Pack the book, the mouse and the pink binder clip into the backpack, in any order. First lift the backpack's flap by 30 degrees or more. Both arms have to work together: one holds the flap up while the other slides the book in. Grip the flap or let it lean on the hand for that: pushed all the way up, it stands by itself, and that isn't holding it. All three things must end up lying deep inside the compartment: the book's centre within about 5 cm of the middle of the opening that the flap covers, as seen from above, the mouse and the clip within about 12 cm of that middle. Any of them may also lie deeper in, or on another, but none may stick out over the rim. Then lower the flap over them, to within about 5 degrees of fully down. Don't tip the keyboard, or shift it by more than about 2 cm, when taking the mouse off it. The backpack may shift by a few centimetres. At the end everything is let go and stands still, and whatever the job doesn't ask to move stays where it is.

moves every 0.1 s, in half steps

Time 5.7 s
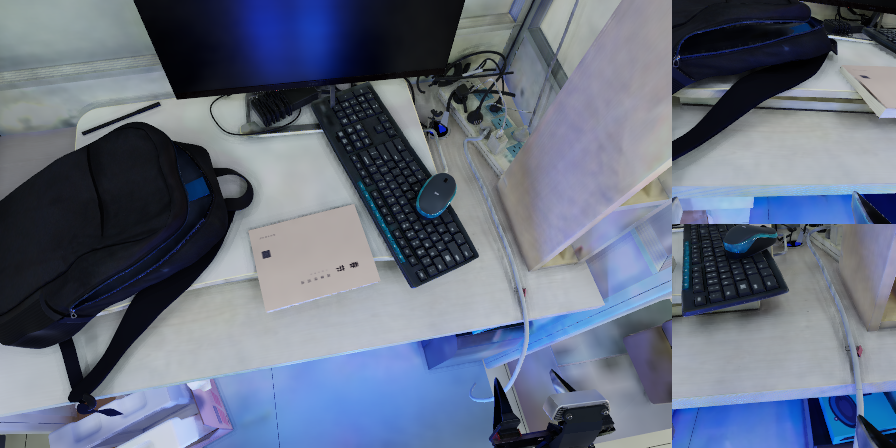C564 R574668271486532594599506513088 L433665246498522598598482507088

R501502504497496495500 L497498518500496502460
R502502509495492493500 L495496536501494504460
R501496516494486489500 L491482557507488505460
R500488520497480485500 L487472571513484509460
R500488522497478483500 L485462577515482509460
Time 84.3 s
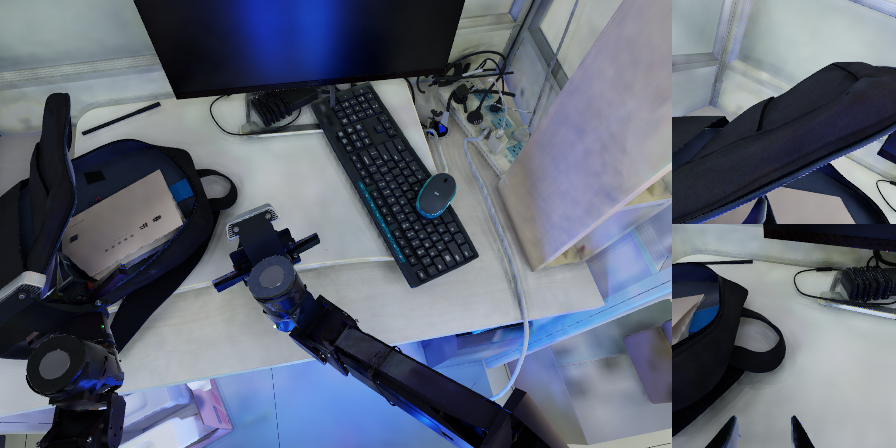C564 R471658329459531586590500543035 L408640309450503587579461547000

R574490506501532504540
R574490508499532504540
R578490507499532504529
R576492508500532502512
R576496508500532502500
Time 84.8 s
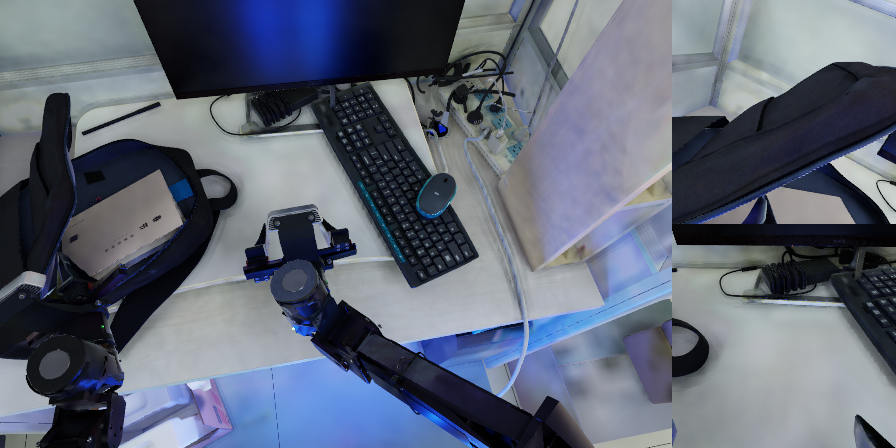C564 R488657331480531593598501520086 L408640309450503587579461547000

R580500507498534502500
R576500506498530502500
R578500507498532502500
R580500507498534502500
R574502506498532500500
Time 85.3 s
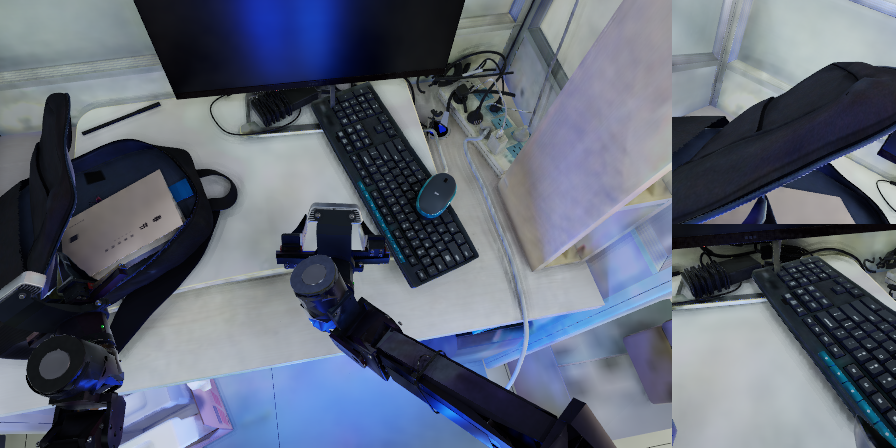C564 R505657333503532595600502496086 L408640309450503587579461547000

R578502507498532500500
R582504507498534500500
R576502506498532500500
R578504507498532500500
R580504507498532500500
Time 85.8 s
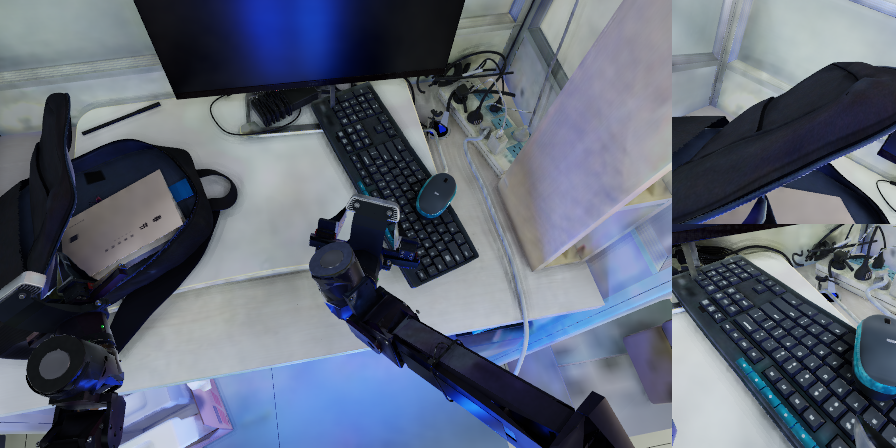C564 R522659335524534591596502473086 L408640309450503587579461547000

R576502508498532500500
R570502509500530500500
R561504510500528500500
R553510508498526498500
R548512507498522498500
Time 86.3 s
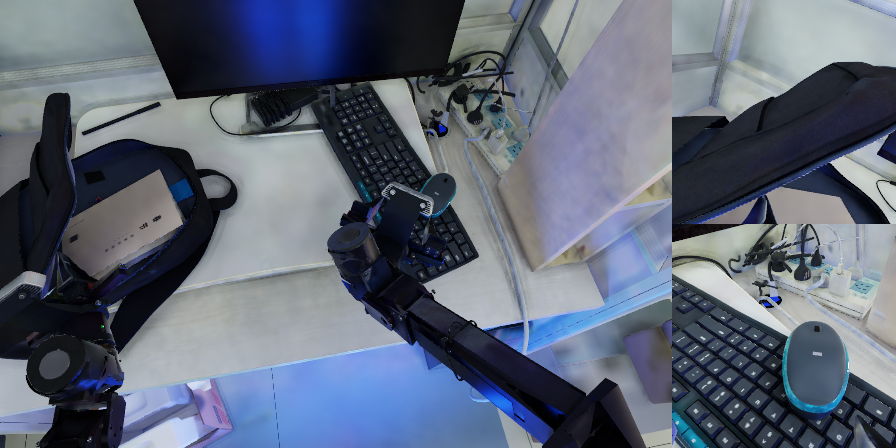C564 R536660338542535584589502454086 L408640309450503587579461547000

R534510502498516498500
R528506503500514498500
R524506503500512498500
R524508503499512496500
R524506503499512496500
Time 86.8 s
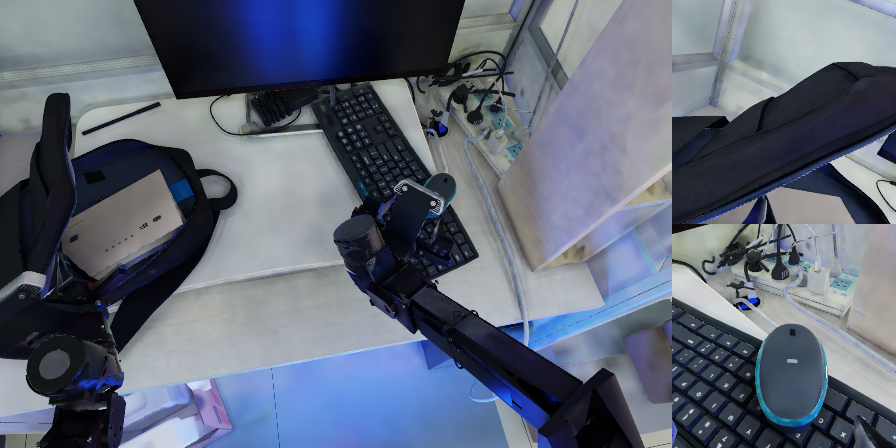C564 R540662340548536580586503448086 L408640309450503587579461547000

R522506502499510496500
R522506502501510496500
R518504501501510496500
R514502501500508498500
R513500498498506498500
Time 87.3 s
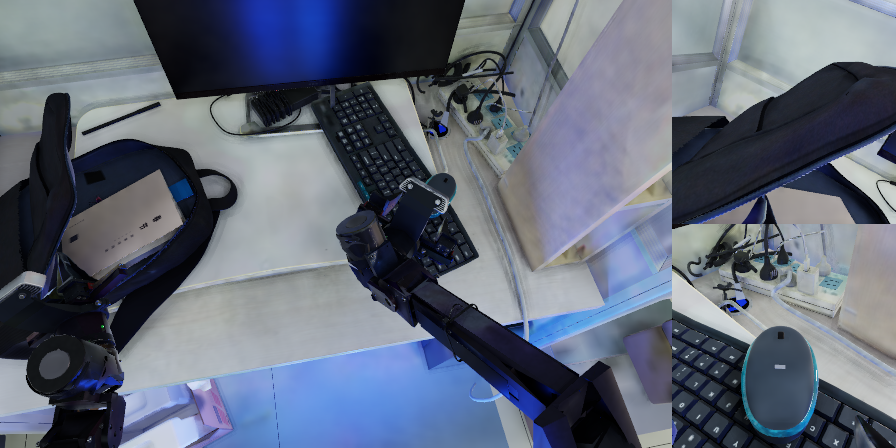C564 R543663341551536578583503445086 L408640309450503587579461547000

R511500498499506496500
R507502497499504496500
R507502497
R507500497
R507500497
R507500497
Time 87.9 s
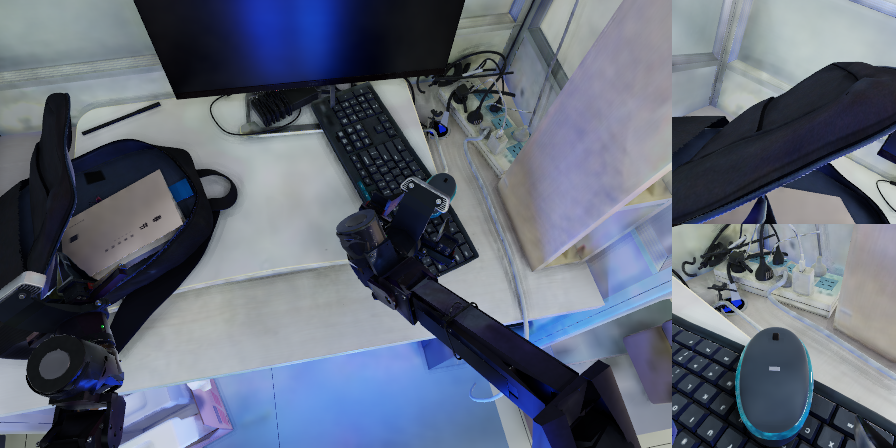C564 R544663341552536577582501443086 L408640309450503587579461547000

hold
hold
hold
hold
R503506505504500499500
R506514509507500497500
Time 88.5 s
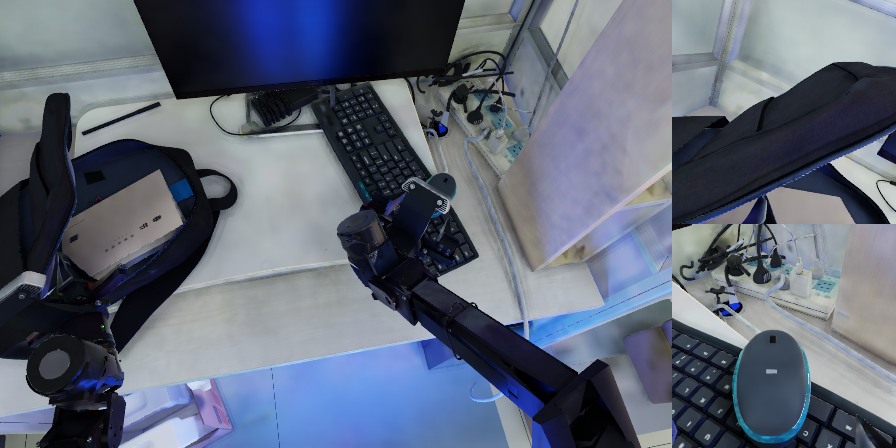C564 R544664341553534577582502443086 L408640309450503587579461547000

R511528518513498494500
R516536525516496491500
R517534530513496494500
R514528531511496496500
R506516522506496499500
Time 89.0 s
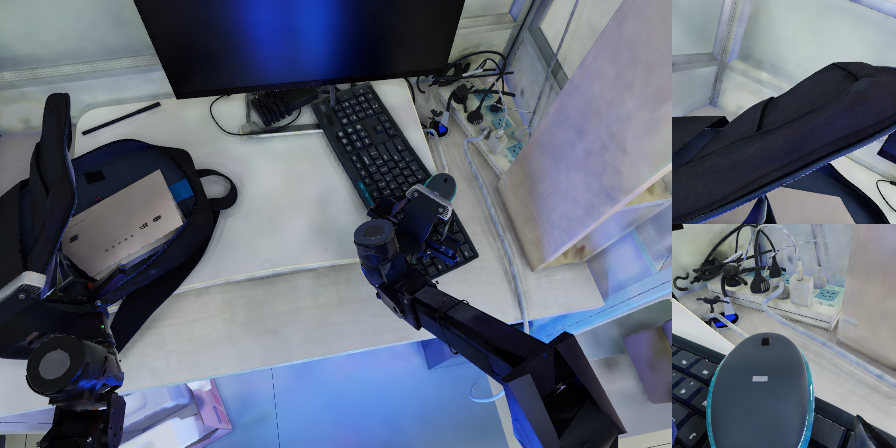C564 R549672346555524580582503443086 L408640309450503587579461547000

R499512514
R493506507500494500460
R493502505500494500460
R493500503500496502468
R493502503500496502487
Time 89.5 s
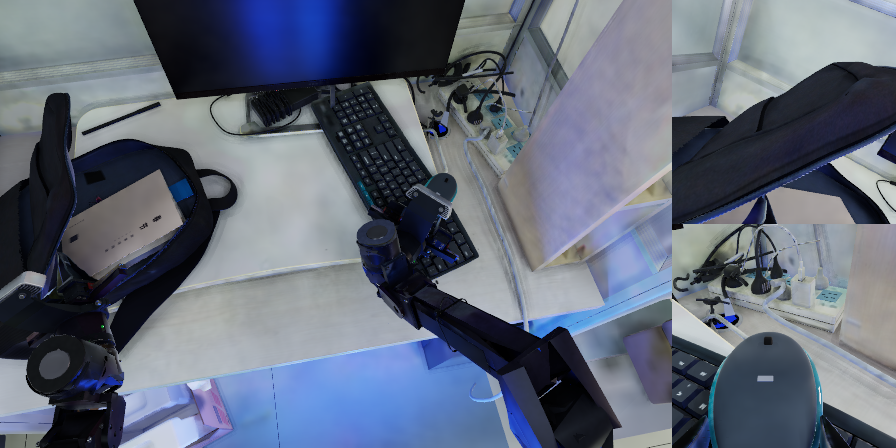C564 R549673347554523581582503443053 L408640309450503587579461547000

R495504503498496502488
R493502503498496500488
R493504503498496500488
R495502503
R496502501
R496504501
R496502501
R498492500
R498484500
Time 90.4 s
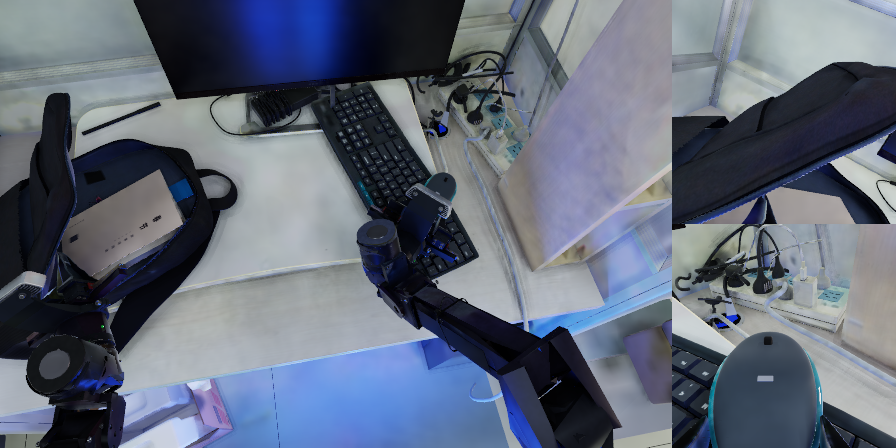C564 R549673347554524581583503444053 L408640309450503587579461547000

R493458497
R489434496
R487424493
R487426493507506503490
R497454493506506501490
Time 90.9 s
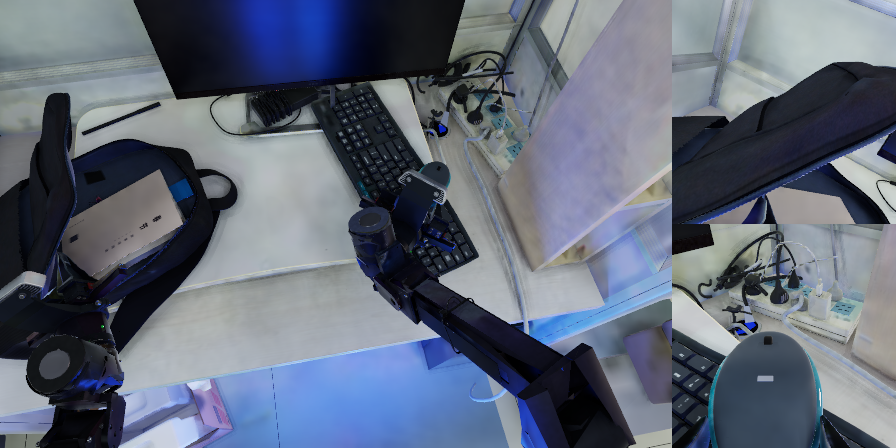C564 R544663347550526583585502448053 L408640309450503587579461547000

R505470493506508499490
R511478496506508499490
R511478496506508499490
R511476496506508501490
R511478496506508501490
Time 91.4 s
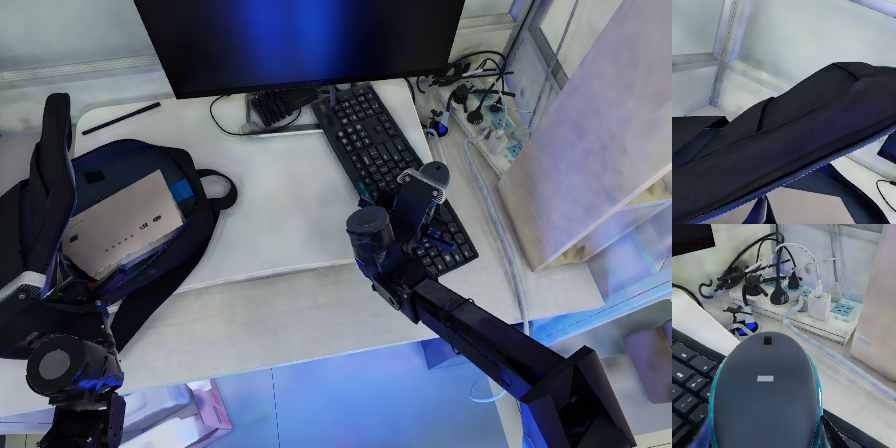C564 R544662347550527582585501448053 L408640309450503587579461547000

R509480498506508501490
R506488499506506501490
R502496498
hold
hold
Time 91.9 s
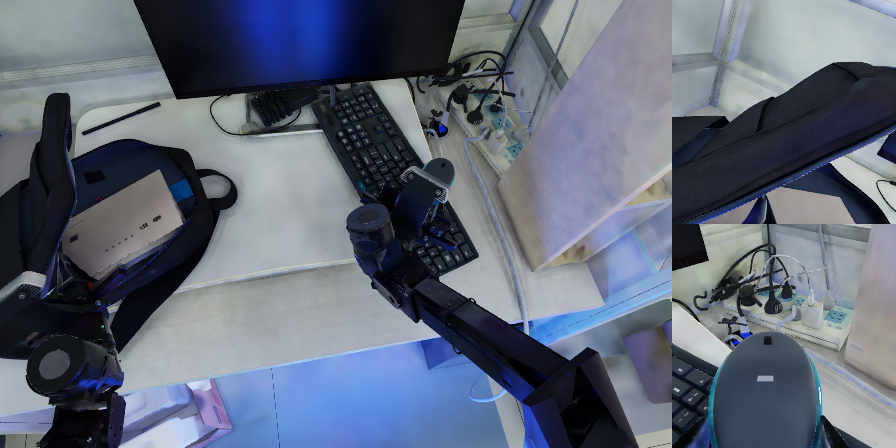C564 R545660347553524581583503445053 L408640309450503587579461547000

hold
R486498497500494500490
R472496495500488500490
R447492492502476498490
R424492492504466499490
R436492494502470498490
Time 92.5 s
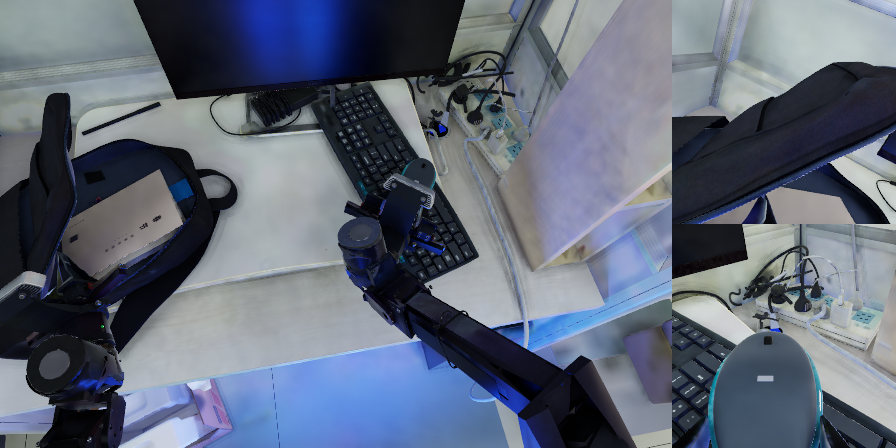C564 R535659345542522588590504456053 L408640309450503587579461547000

R436492492502470498490
R430492491504466499490
R432492491504468501490
R427492488504466501490
R425490486504466499490
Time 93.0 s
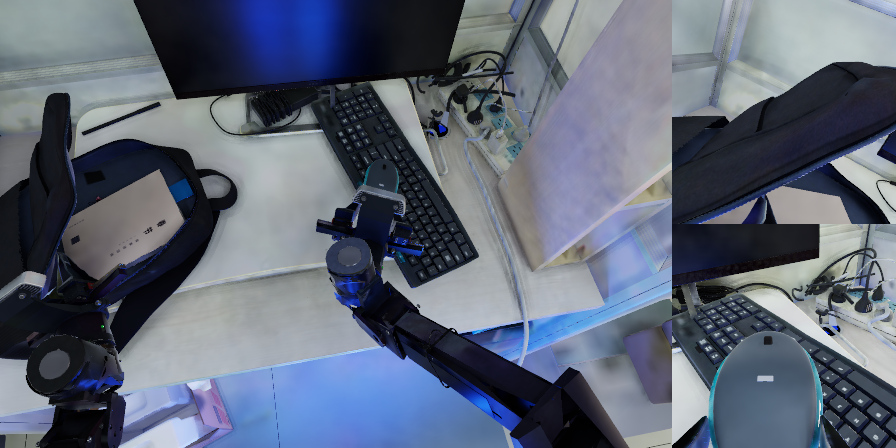C564 R521657342521520596597505478053 L408640309450503587579461547000

R433492489504468499490
R427492486504466499490
R423492485504464499490
R430494485504468499490
R428496484504466499490
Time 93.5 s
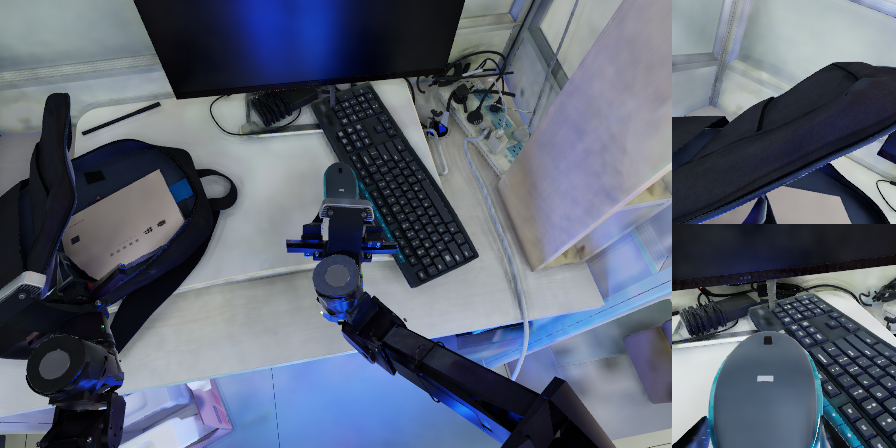C564 R505655338498517599600506501053 L408640309450503587579461547000

R424498483504464499490
R430500485504468499490
R424504483505466497490
R418502482505464497490
R428498484504466499490
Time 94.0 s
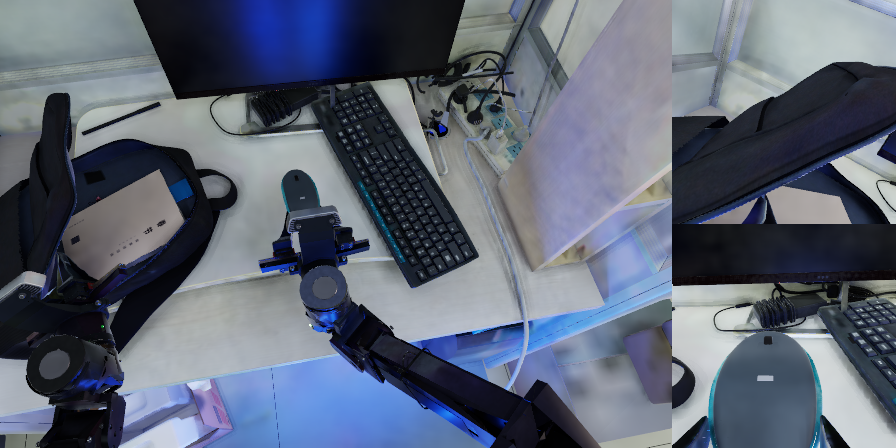C564 R490655334475514596597505524053 L408640309450503587579461547000

R426498484506466499490
R419498485506464499490
R426500484504466499490
R422500481504464499490
R420500483506464499490
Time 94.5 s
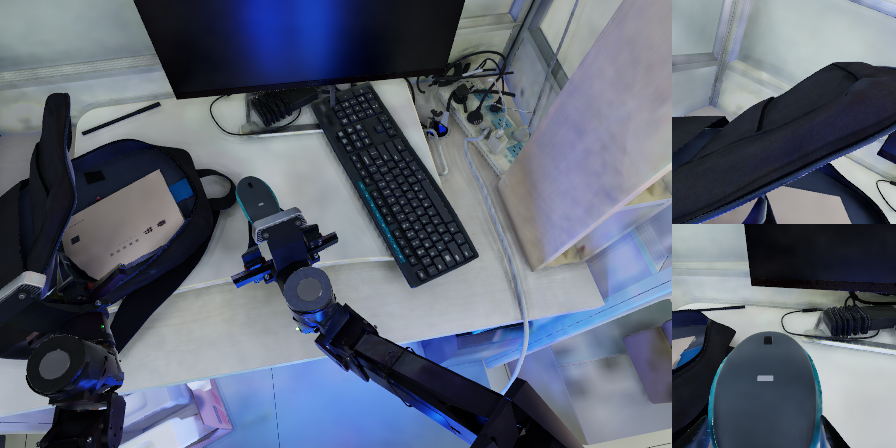C564 R476654331456511589590505544053 L408640309450503587579461547000

R428504482507468497490
R424504480507466497490
R418500482506462499490
R430502485504466499490
R428506482505466497490
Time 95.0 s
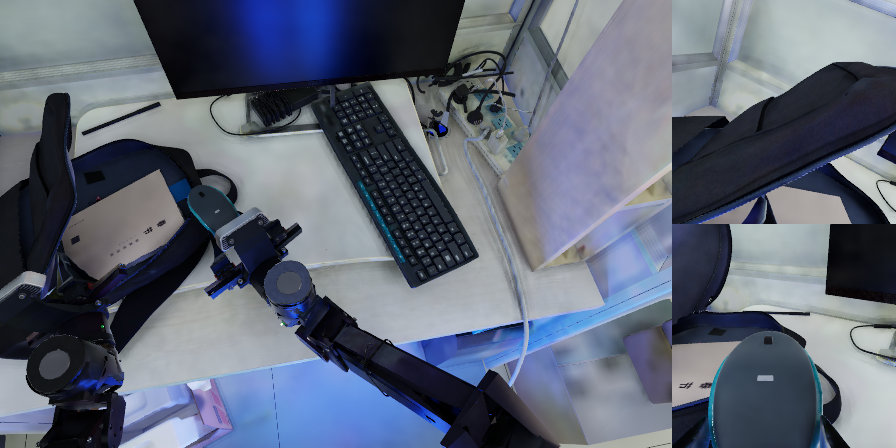C564 R460653328436508576577503564053 L408640309450503587579461547000

R419508485505466497490
R428508484505468497490
R427512486503474496490
R422510493503480496490
R434510494503484496490
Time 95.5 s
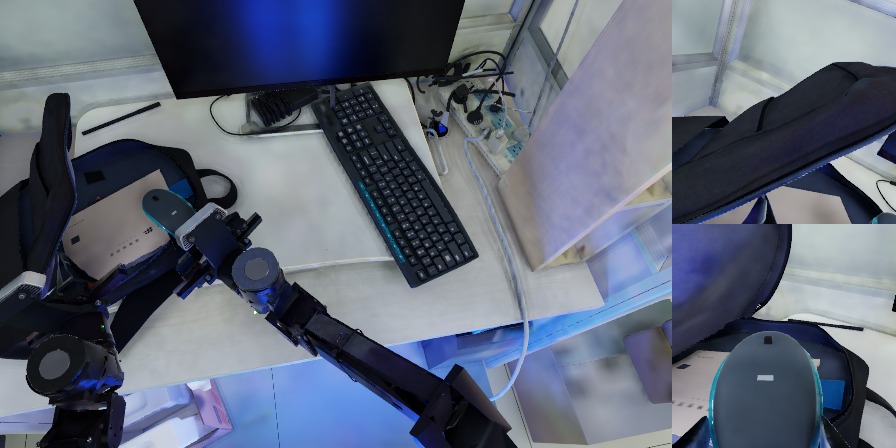C564 R442654328423506564564501577052 L408640309450503587579461547000

R439514499501488496490
R442512505500492498490
R448514506
R467518502
R479518502
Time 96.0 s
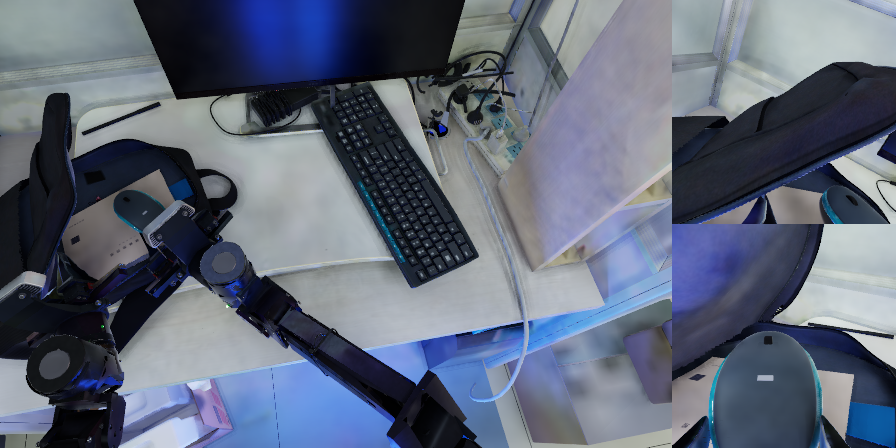C564 R431655329421506561561501579052 L408640309450503587579461547000

R480510506
R485512503
R492524499
R494526497
R494522497
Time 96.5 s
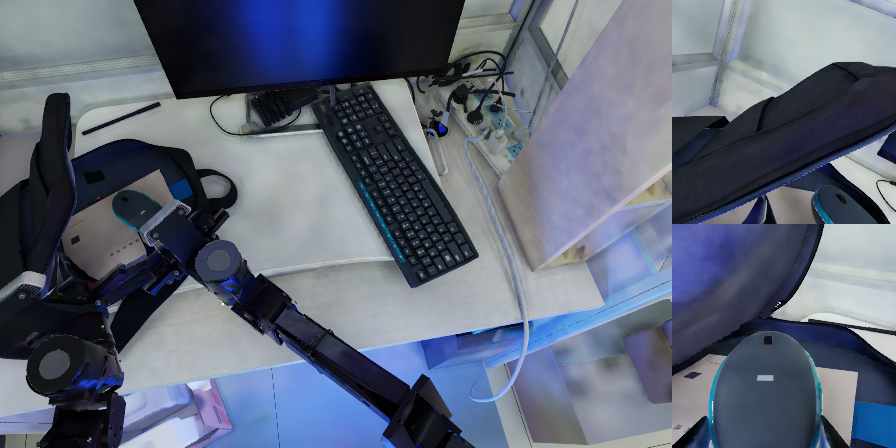C564 R429658331421507561562500579052 L408640309450503587579461547000

R494520497
R494516497
R494516497
R494516497
R494510497
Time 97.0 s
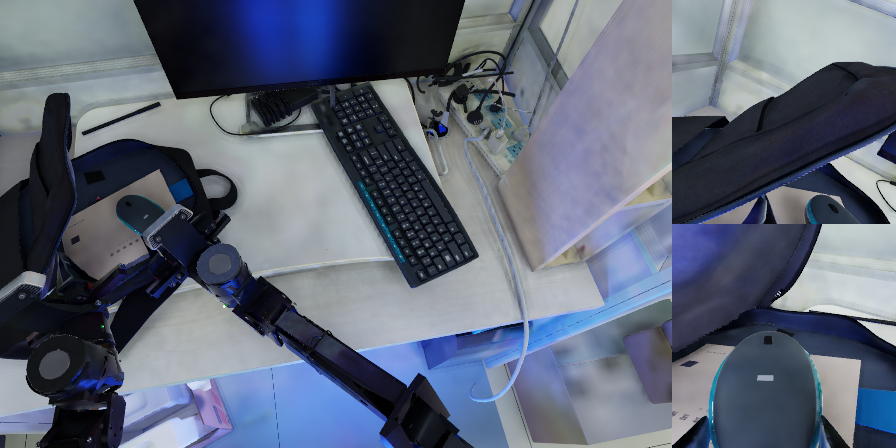C564 R429662331421509561562500579052 L408640309450503587579461547000

R494504497
R496500497
R497502495
R497502495
R497502495500496500516
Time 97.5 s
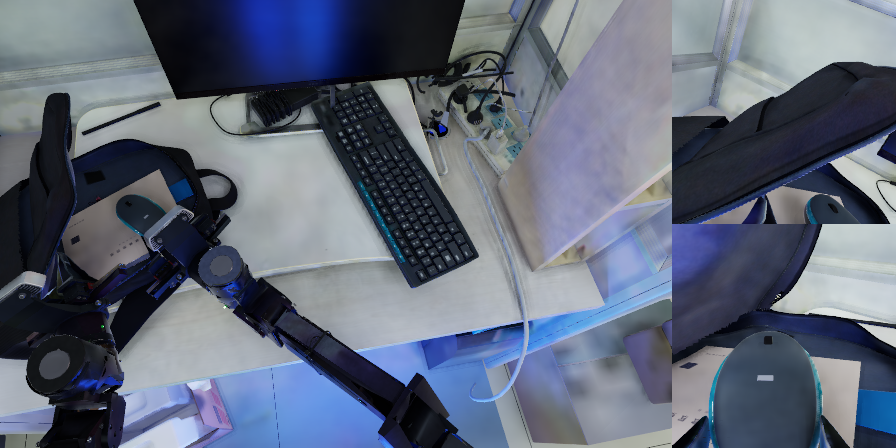C564 R429662331421507561562500579054 L408640309450503587579461547000

R497502495500496498516
R497504495500496498511
R497502495
R496502497
hold
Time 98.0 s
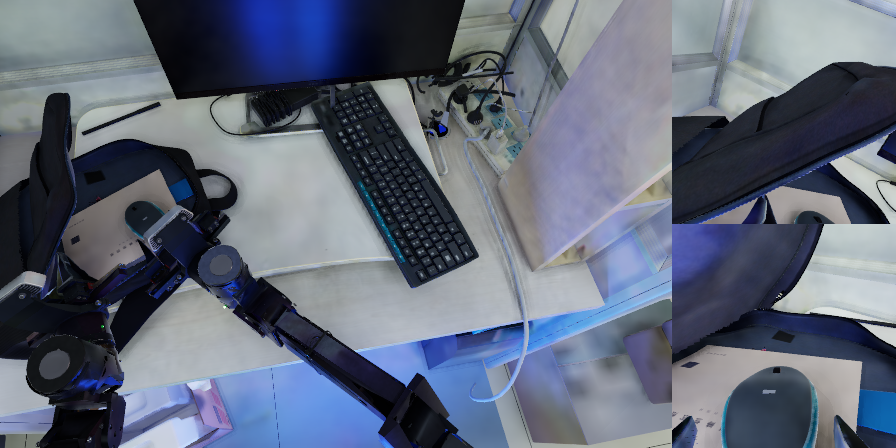C564 R429661331421507561561500579066 L408640309450503587579461547000

hold
R500510500
R500510500
R500506500
hold
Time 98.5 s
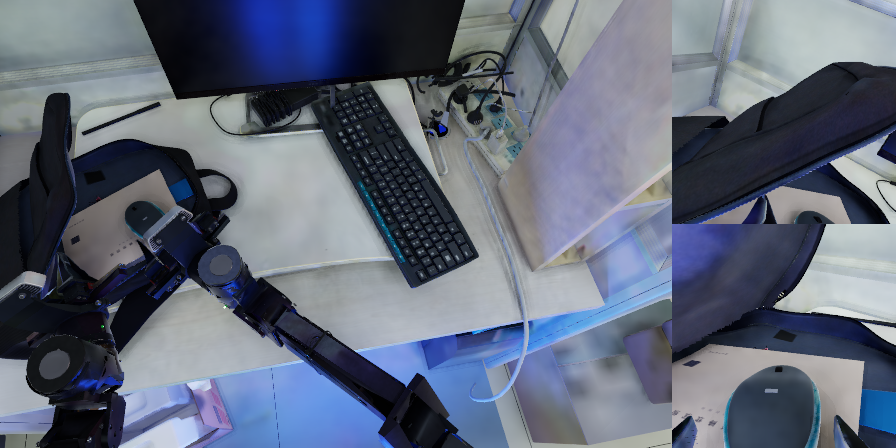C564 R429662331421507561561500579066 L408640309450503587579461547000

hold
R507490497
R513480494498502498500
R533464486497502495500
R551446479496502497500
R537442487
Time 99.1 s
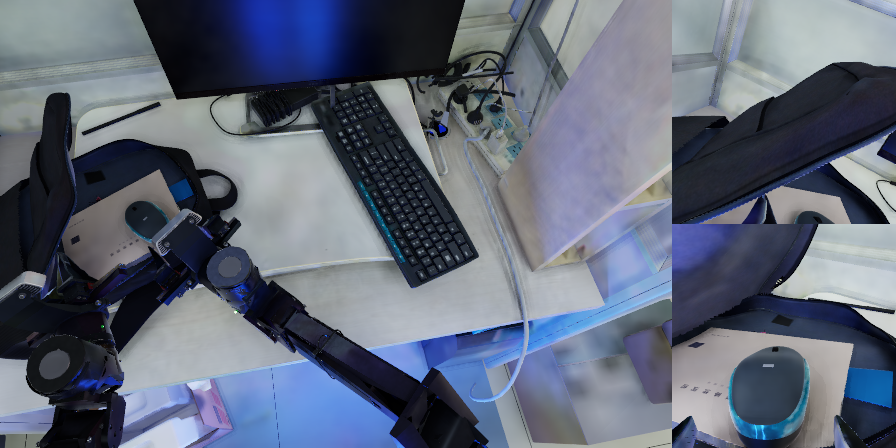C564 R435658327421513561561500579066 L408640309450503587579461547000

R543446490502504502520
R558470483497504495520
R552476485496502497510
R555464488498502500500 L501506504498500502500
R564470484496504497500 L503512507497502506500
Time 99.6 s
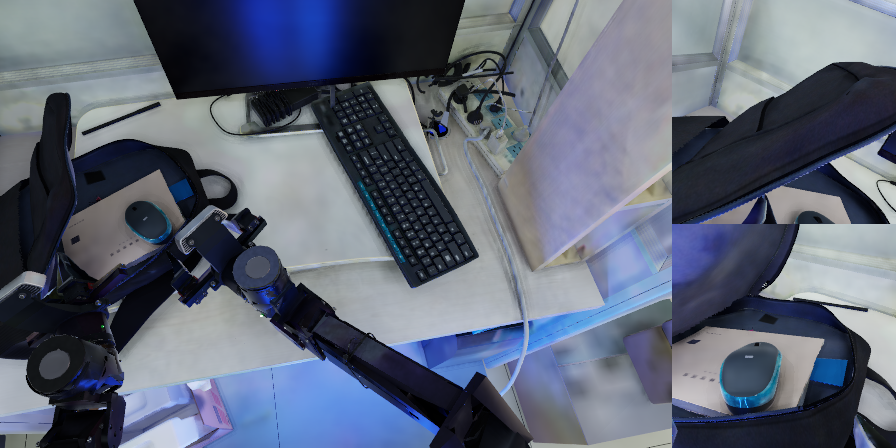C564 R448653324424517562563500578086 L408640310450503587580461547000

R552476485 L503514507497502507500
R555474488498502500500 L504520511494502511500
R566482484496502497500 L506528513491502515500
R555482488 L506526513491500513500
R556478492498502498500 L506528513491500515500
